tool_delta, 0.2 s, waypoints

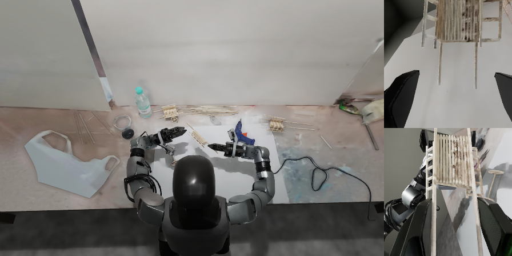R 96 910 400, -98 6 19, 12 93 35, 40. L -20 895 472, 94 -21 28, 10 93 35, 75. Camera 1069, 2 88 47, 100 -2 0

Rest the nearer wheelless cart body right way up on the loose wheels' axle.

R500500500500500500489 L498500509502499500493
